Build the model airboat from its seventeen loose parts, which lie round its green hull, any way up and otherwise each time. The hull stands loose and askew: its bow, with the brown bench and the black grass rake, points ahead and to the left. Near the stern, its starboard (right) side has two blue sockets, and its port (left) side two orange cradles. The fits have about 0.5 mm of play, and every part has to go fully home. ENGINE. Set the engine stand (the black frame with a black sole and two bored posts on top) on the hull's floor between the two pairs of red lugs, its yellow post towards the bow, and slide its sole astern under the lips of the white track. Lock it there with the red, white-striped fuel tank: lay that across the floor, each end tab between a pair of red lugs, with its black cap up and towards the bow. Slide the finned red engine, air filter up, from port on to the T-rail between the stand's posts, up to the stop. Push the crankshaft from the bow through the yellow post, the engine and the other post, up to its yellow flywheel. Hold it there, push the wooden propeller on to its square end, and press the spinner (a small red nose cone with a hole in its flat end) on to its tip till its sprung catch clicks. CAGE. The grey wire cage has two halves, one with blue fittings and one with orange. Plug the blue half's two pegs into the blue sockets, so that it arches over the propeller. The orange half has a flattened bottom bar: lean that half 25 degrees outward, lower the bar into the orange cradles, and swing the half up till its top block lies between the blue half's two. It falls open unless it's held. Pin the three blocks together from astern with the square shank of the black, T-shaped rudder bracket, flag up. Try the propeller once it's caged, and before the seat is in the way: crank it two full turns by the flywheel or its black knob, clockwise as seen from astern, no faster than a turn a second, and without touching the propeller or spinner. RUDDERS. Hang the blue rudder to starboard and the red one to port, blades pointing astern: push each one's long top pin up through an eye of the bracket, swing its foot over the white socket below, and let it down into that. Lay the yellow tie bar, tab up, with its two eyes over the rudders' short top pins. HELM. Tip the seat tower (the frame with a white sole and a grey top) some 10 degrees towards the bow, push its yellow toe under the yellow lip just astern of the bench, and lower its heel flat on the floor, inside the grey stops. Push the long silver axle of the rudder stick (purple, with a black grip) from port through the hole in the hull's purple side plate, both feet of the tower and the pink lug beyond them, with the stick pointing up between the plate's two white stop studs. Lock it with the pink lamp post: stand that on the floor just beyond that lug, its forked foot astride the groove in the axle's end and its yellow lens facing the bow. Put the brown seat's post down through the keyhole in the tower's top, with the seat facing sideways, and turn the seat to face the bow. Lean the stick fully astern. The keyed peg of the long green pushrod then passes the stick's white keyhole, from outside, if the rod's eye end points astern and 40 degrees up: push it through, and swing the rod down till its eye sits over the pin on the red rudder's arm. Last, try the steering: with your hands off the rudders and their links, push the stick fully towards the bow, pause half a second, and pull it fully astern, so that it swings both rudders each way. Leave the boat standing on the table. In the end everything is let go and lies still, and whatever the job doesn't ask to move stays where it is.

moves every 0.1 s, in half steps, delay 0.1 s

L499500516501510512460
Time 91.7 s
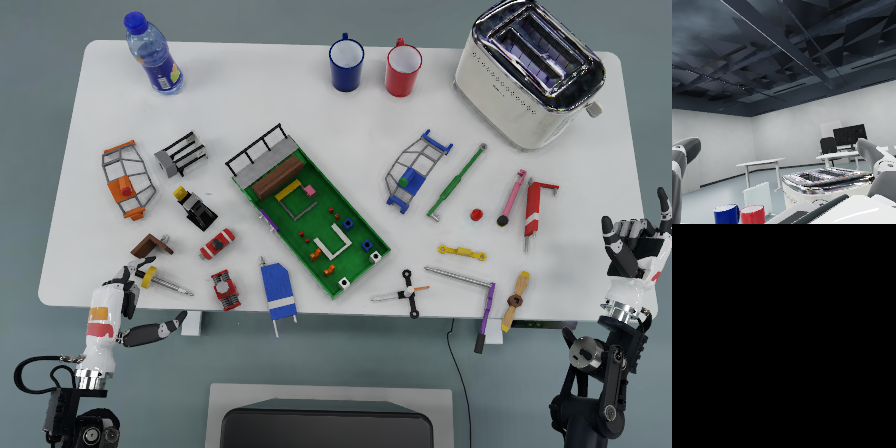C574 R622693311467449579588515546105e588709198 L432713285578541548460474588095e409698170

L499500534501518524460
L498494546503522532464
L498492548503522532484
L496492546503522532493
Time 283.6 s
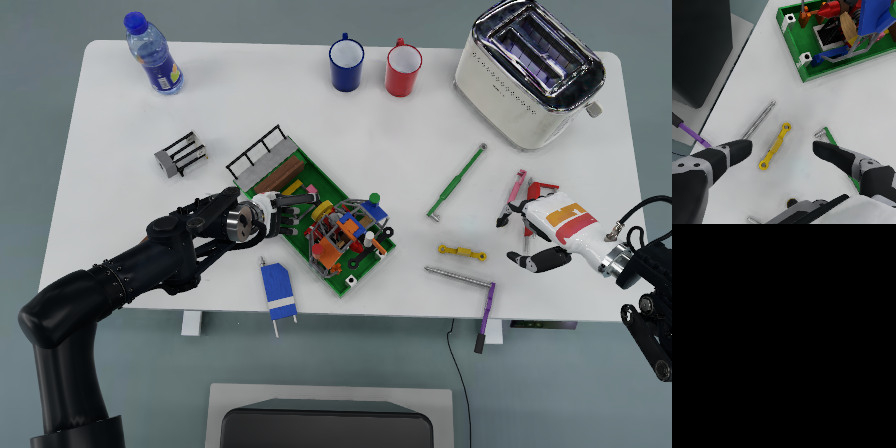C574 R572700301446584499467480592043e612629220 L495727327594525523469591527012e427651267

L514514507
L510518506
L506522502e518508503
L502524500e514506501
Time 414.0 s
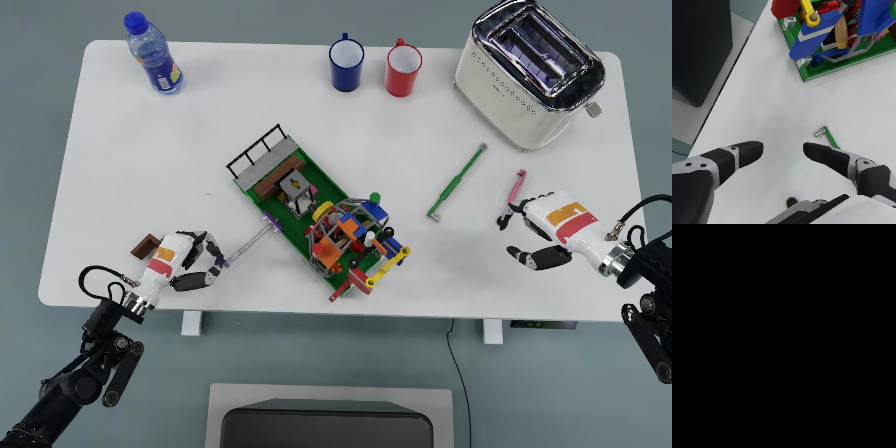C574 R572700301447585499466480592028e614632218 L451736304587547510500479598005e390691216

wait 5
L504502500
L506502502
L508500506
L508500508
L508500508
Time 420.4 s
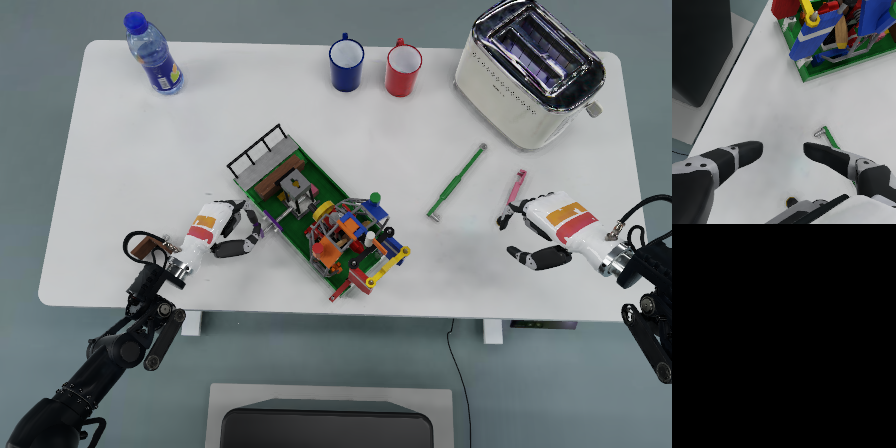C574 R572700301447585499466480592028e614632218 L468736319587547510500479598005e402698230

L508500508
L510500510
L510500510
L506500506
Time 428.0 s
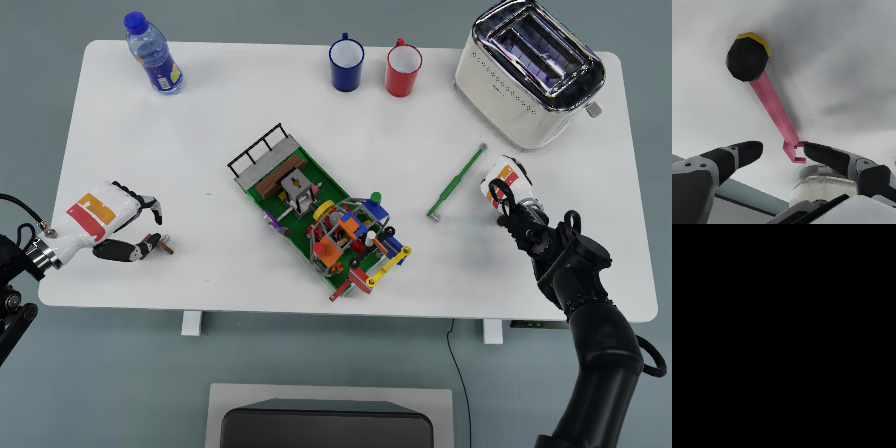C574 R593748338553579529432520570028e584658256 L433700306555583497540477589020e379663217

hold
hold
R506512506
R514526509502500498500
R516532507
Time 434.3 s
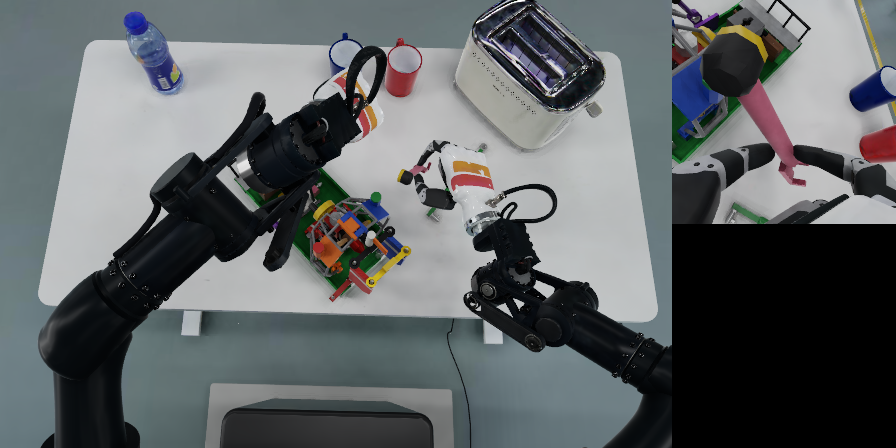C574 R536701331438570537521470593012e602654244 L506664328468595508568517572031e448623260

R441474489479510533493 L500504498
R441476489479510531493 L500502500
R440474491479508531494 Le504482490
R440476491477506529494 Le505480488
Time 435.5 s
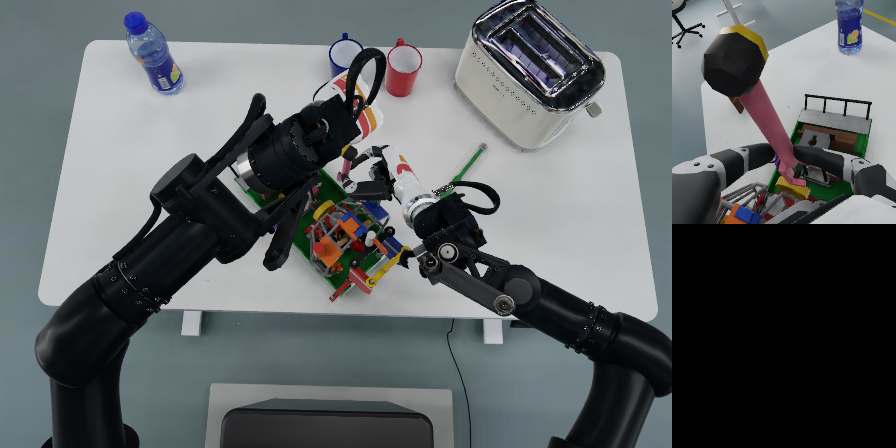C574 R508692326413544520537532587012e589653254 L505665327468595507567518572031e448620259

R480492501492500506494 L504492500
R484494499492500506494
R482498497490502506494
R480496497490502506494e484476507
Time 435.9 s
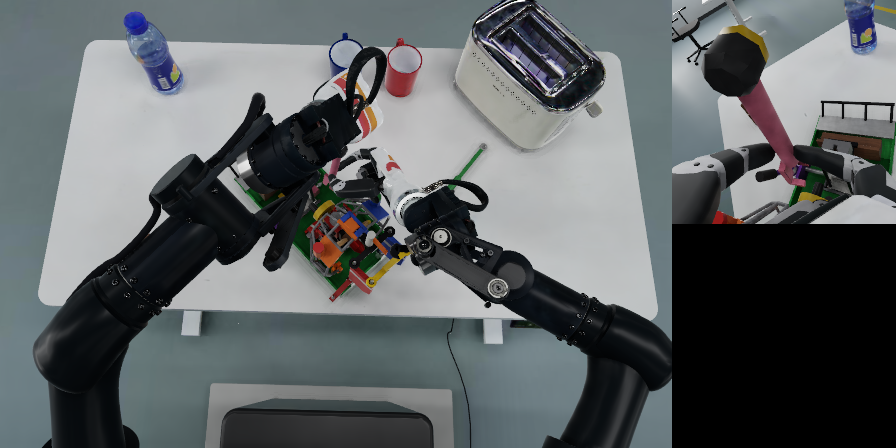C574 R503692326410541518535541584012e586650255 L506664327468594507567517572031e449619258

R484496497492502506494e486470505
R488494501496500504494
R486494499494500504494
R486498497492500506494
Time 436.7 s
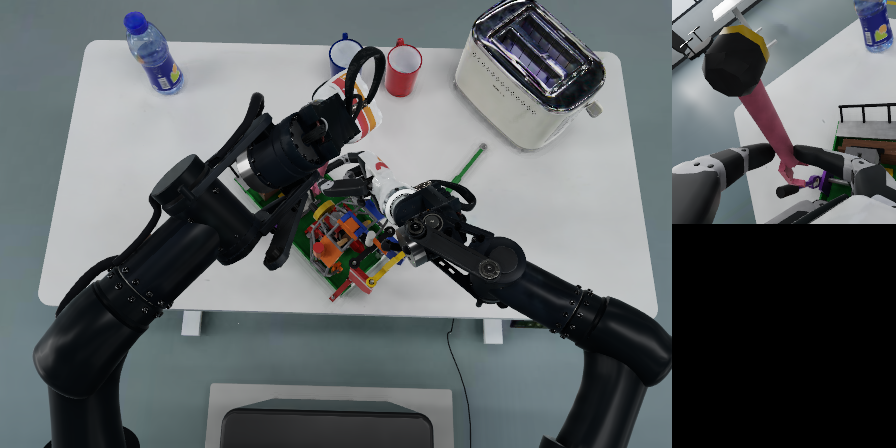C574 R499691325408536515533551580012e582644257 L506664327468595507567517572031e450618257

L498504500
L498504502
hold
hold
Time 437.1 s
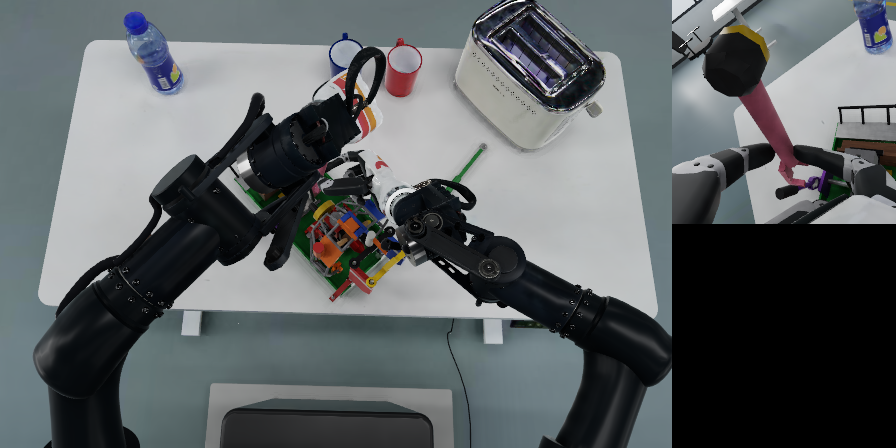C574 R499691325408536516533550580012e582644257 L506665327468594507567517572031e450618257

hold
hold
L498512502500508502500
L496522502500514504500
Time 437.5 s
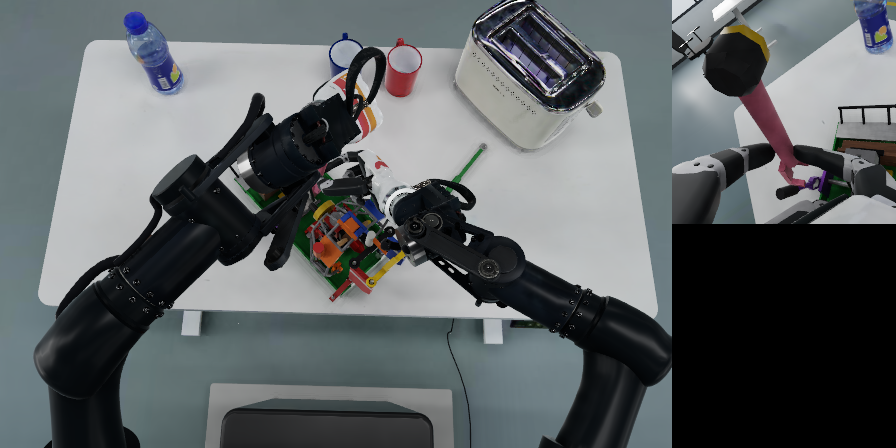C574 R499691325408536515533551580012e582644257 L506665328468594509569517570031e450618257

L496520500500510502500
L492518502
L490516504
L490518502
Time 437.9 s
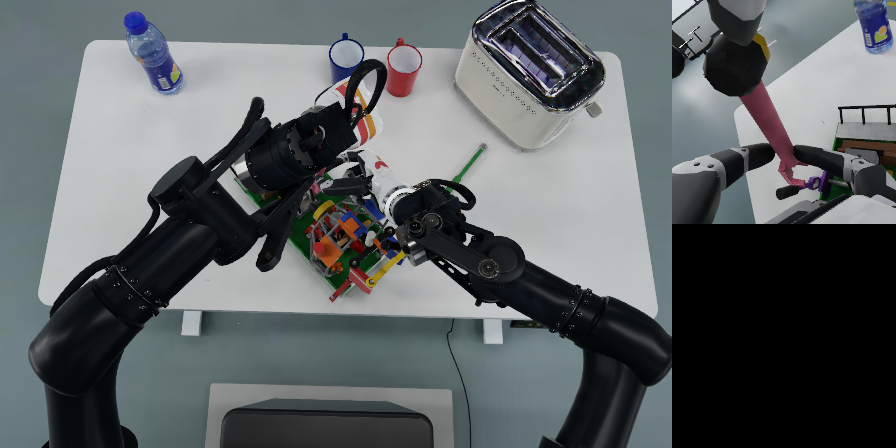C574 R499691325408536515533551580012e582644257 L505668328467594510572518567031e448618257

L492512502
L494510500
L494510502
L494514502
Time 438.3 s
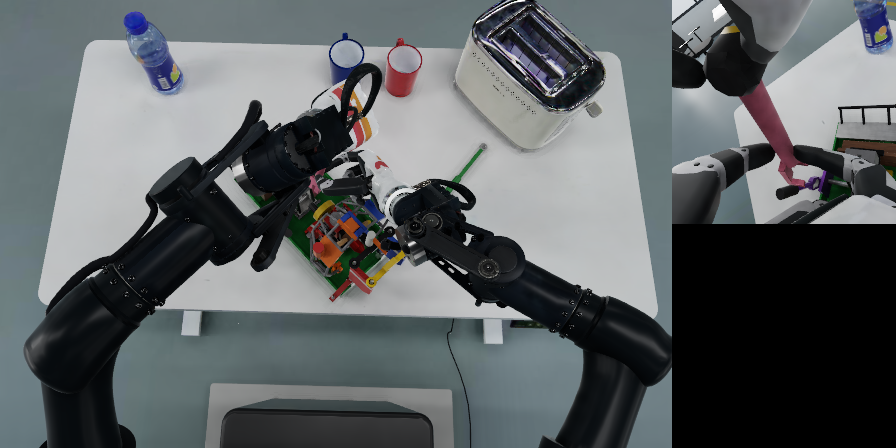C574 R499691325408536515533551580012e582644257 L505670328467594510572518567031e447619258

L494514502
L494512500
L496506500
hold
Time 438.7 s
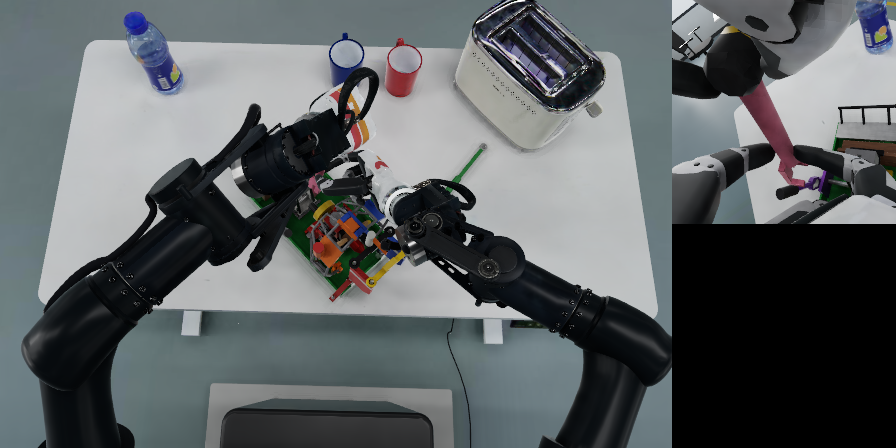C574 R499691325408536515533551580012e582644257 L504672328467594510572518567031e447619258

L498502500498498500466
L498502500498498500466
L498502500500500500485
L500502500500500500485
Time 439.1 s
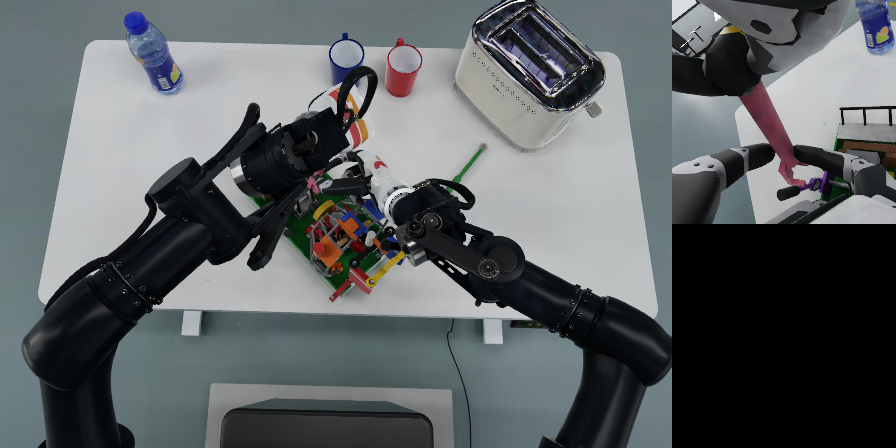C574 R498691325408536515533550580012e582644257 L504672328467594510572518568019e447620258

L500502500498500500485
hold
hold
hold
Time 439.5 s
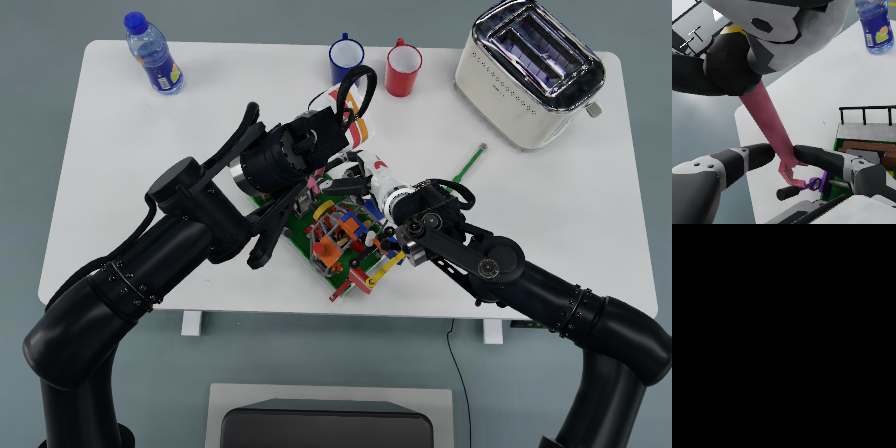C574 R498691325408536515533550580012e582644257 L504672328467594509572518567019e447620258

hold
R500500500500500500524
R500500500500500500524
R500500500500500500514
R500500498498500500505
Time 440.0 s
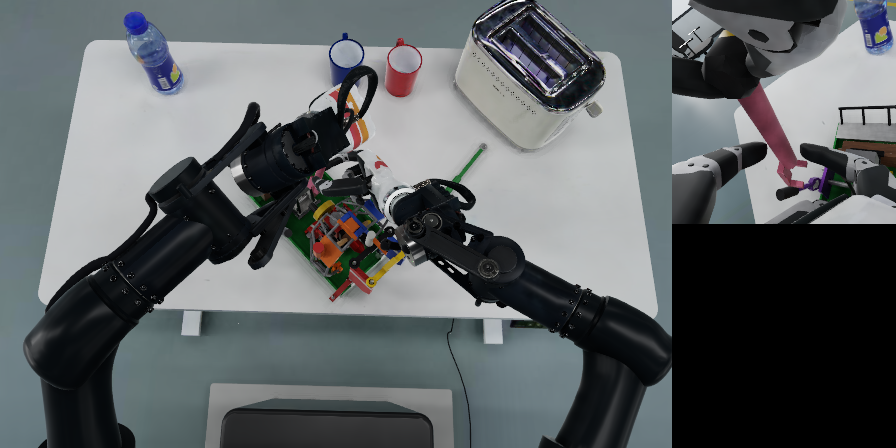C574 R498691325408536515533550580023e582644257 L504672328467594509572518567019e447620258

hold
hold
hold
R512494497
R520490495
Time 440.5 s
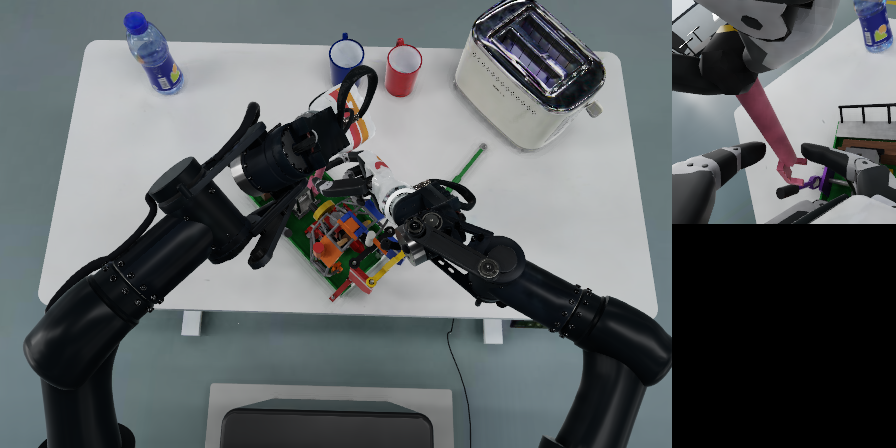C574 R500691325408536515533551579024e583643256 L504672328467594509572518567019e447620258

R522490495
R512494495e504470492
R510494498e500466492
R512492497
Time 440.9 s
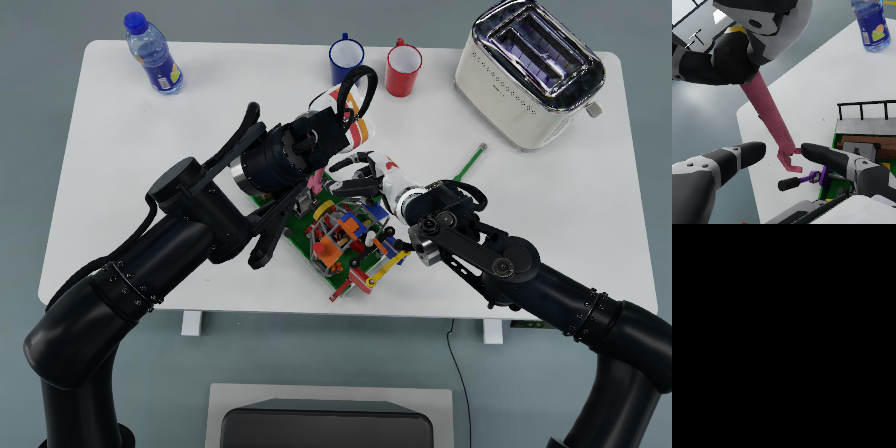C574 R503690324408536515533552579024e585641255 L504672328467594509572518567019e447620258

R512492497
R512496495
R514494495e504474492
R510496496e498472492
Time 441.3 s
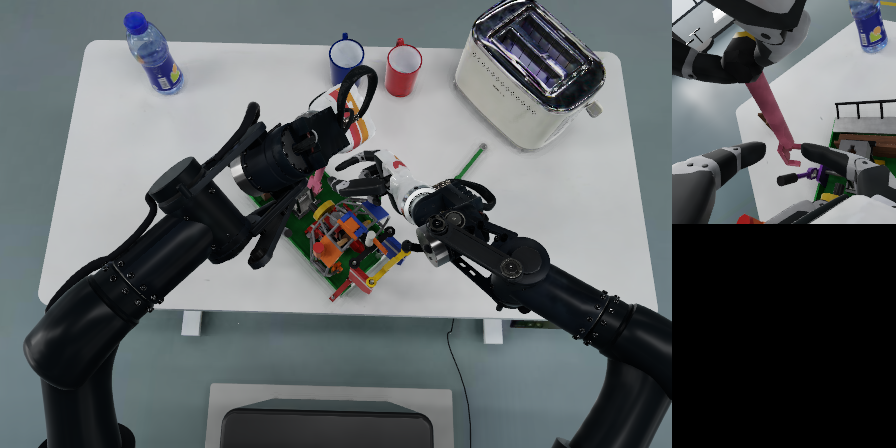C574 R505688324408535515533552579024e586638253 L504672328467594509572518567019e447620258

R504496500
hold
hold
hold
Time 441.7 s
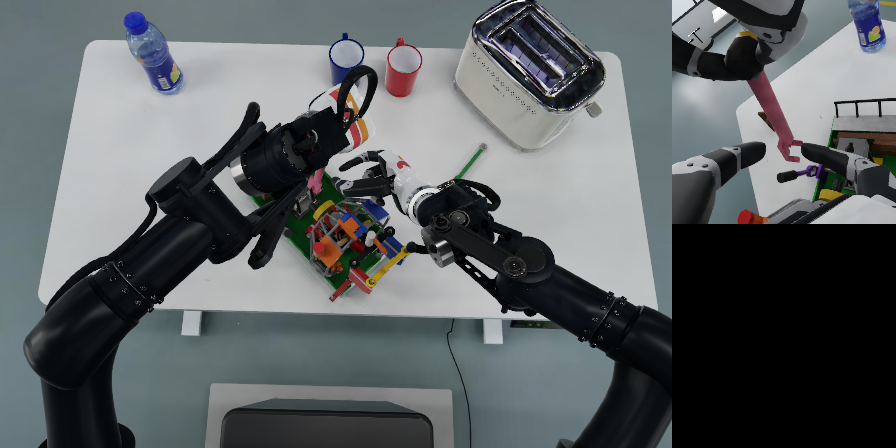C574 R506688324408536516533551579024e586635252 L504672328467594509572518567019e447620259

R524504491508492494500 L497510528506504494490
R547508482515484485500 L496518556509510486490
R551510486513486487500 L492522554507508488490
R545508486513486487500 L488540539506504490490
R549510484515484485500 L489560530505504488490
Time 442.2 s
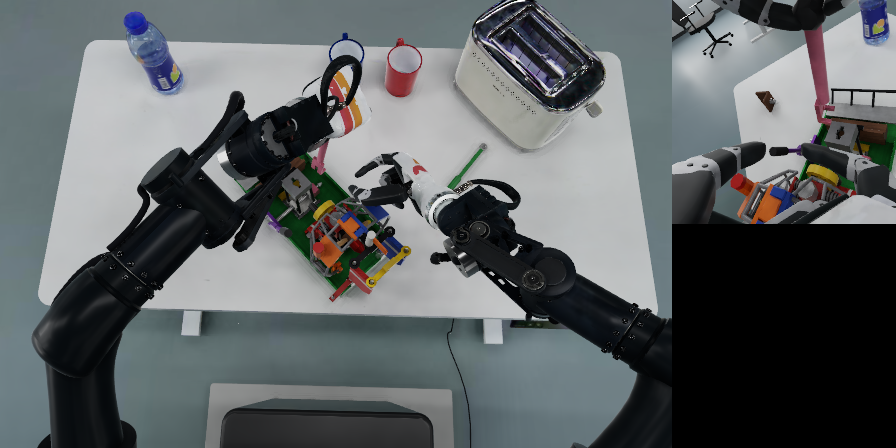C574 R515690321410543509528540587025e592633248 L504676338476595518577508563019e444626262

R549508484513486487500 L487568525504504490490
R549508484513486487500 L485568521504504490490
R553510484515484487500 L485572517504504490490
R551510486513486487500 L483570513504502492490
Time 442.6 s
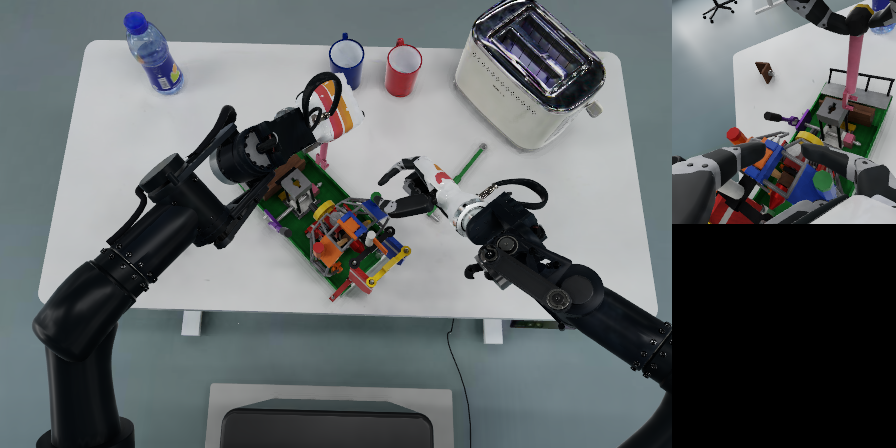C574 R524691317414551504520527594025e598633242 L502689342484596523580499560019e440634265

R551510484513486487500 L484572509502500494490e473552513
R551510482515484485500 L486574505502500494490e474556511
R549510484513486487500 L484576503500500494490
R555510482515484485500 L486574501500502494490
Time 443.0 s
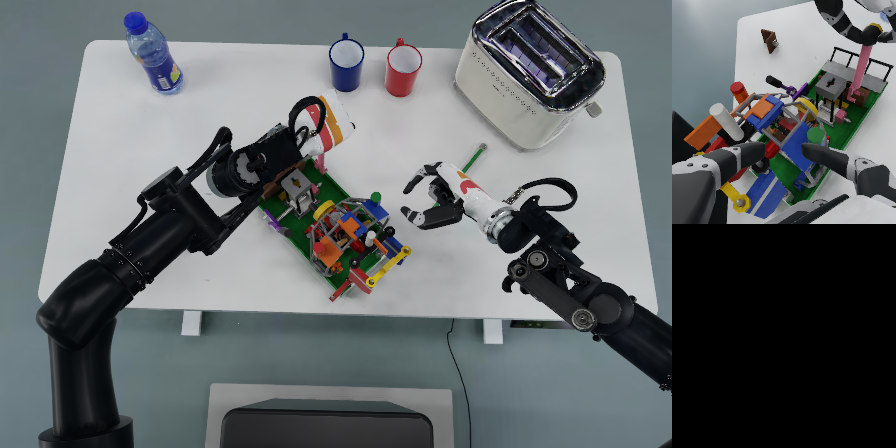C574 R533693314418558501513517598025e603632237 L500701344488596525580495559019e436642267

R565512479519480483500 L488572501502500494490
R547510486512488489500 L490552498
R549510486512488489500 L494542494
R559512479517480483500 L498540494
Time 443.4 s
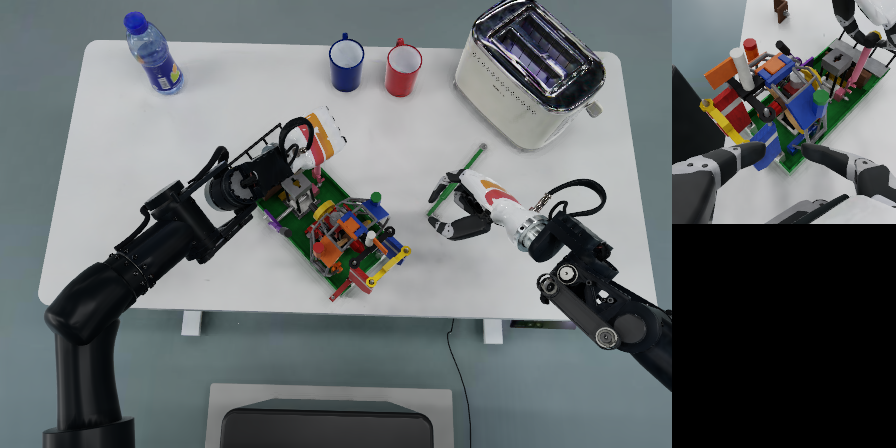C574 R543694311424565498501505600025e608632231 L498712344491596526580492559019e435649268

R552510488511490487500 L498532494
R550510488512490489500 L500514498
R559512481517480483500
R549512486511488487500e519514471
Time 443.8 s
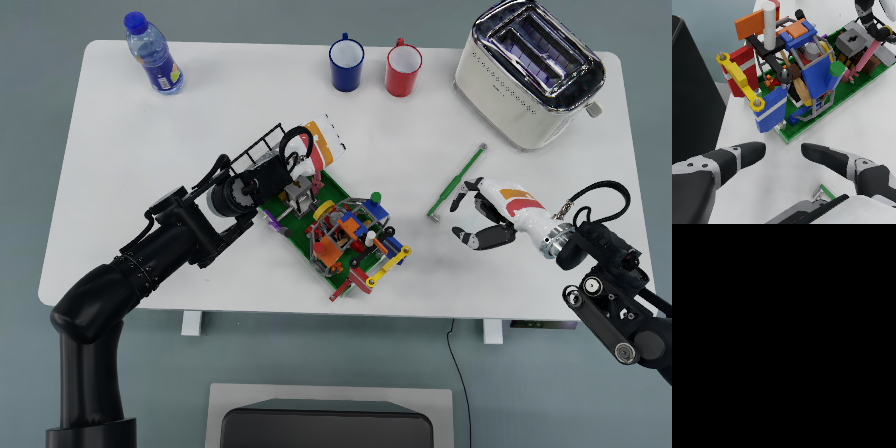C574 R553696307432573496489494599025e611633225 L497717343491596526580492559019e435651268

R546508488512490489500e517514473
R547510486514486489500
R549512486512488489500
R530508493506494494500
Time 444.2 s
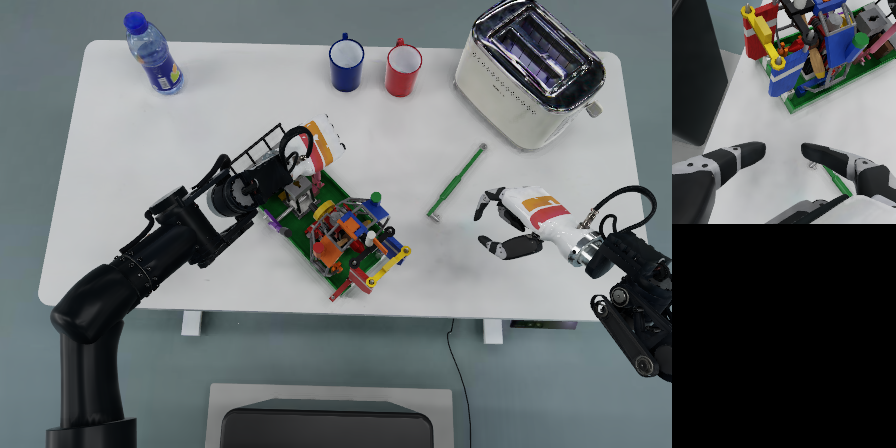C574 R563698304439579497476486596025e614635220 L498717343491596526580492559019e435651268

R524504495506496494500
R526506493508494492500
R528506493508494494500
R522506495506494496500
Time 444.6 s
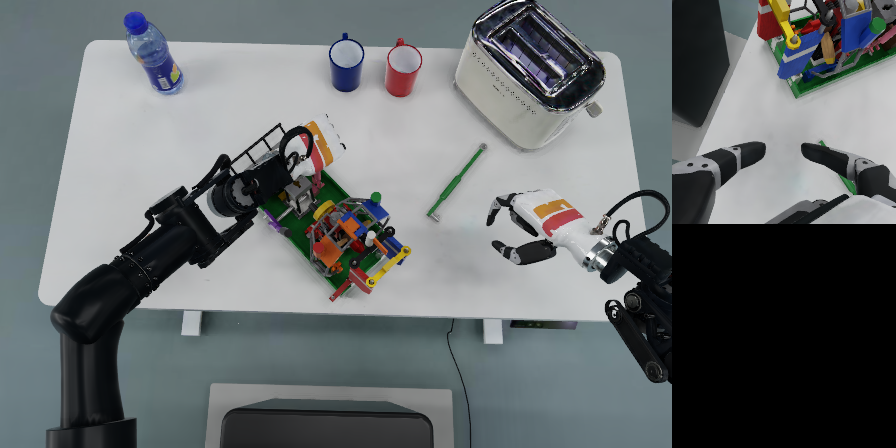C574 R567699302443582498472482594025e615635218 L498717343491596526580492559019e435651268

R518504495504496496500
R516504495504498496500
R514504497504498496500
R514504497502496496500
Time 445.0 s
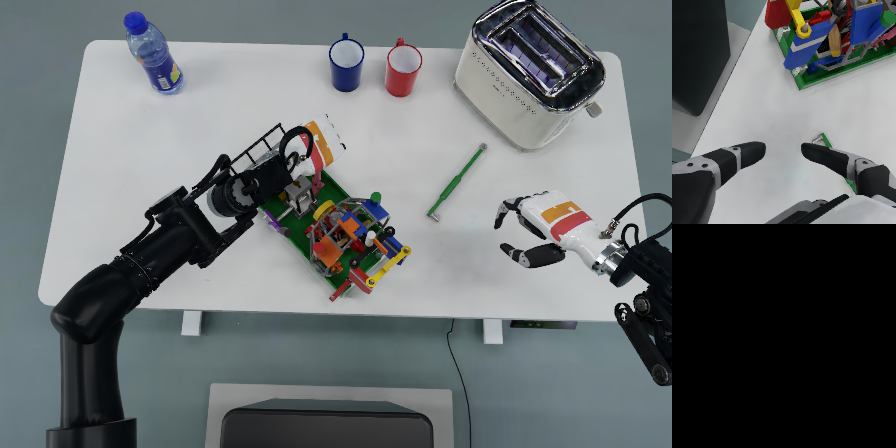C574 R570699301445584499469480593025e616636217 L498717343491596526580492559019e435651268

R514504495502496496500
R512504497
R508504500
R504502500
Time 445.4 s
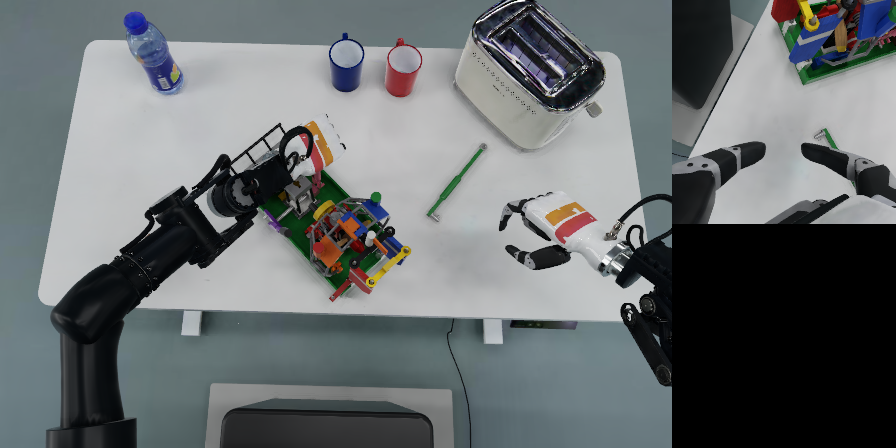C574 R572700301446584499467480592025e616636216 L498717343491596526580492559019e435651268

hold
hold
L500502500502502502490
L502506502
L502510500
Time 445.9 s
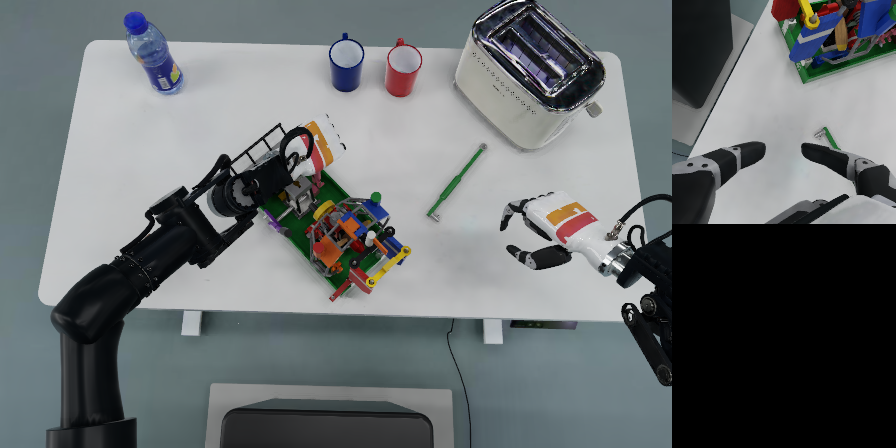C574 R572700301446584499467480592025e616636216 L498717344490596527580492559019e435652268

L500512500
L500514500
L500514500
L500514498
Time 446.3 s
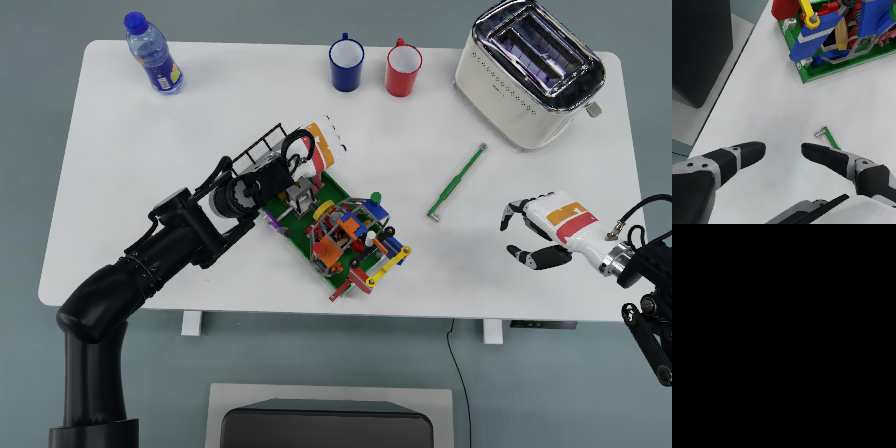C574 R572700301446584499467480592025e616636216 L498720344490596527581492559019e436653268

L498512500
L498512500
L500512500
L500514498
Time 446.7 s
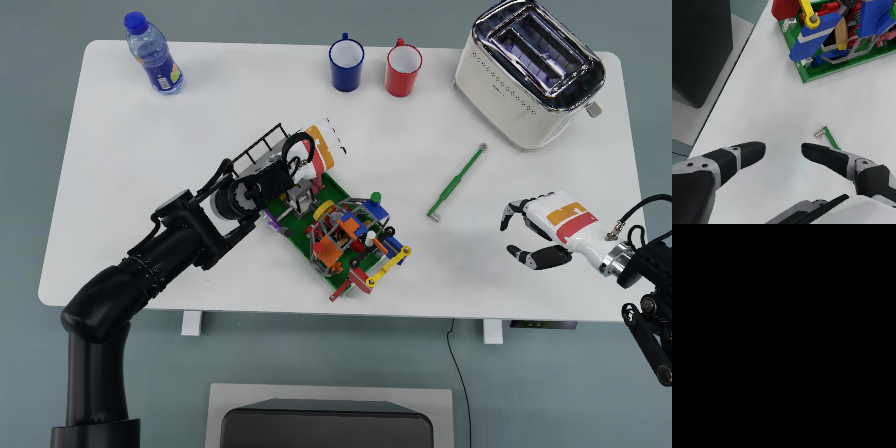C574 R572700301446584499467480592025e616636216 L498722344490596527581492559019e436655268

L500514498
L500512500
L500510500
L500506500
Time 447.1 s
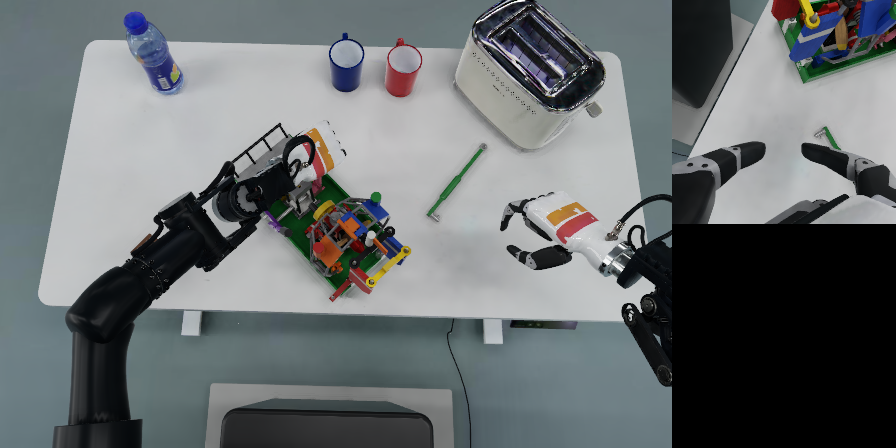C574 R572700301446584499467480592025e616636216 L498724344490596527580491559019e437656268

hold
hold
hold
L498502498500500500522
L498502498500500500522
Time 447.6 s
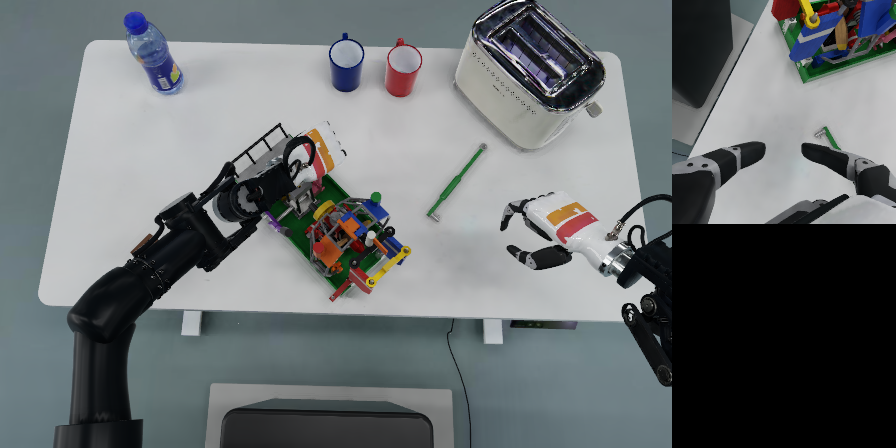C574 R572700301446584499467480592025e616636216 L498724344490596527581491559019e437656268

L500502498500500500516
L498498502500500500505
hold
hold
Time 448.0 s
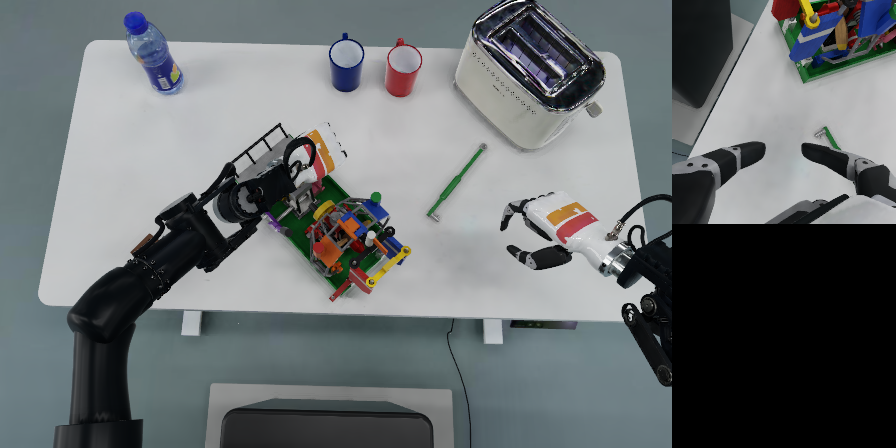C574 R572700301446584499467480592025e616636216 L498724344490596527581492558031e437656268

hold
L502484496
L504470492
L502458492
L498454492502498496500
